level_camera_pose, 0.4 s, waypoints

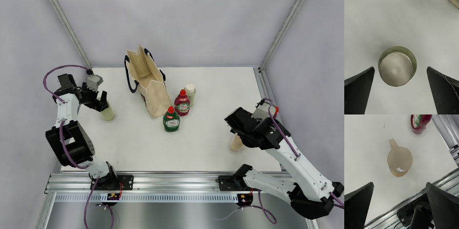R 304 693 333, 40 67 63, 85 -2 -53, 85. L -378 786 549, 36 71 61, 87 -1 -50, 85. Camera 938, -1 86 52, 100 1 0
R576673333540567563585498447085 L406696387536571561587499450085

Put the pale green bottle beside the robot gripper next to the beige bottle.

R576673333540567563585497448085 L404700390532572561588500453032
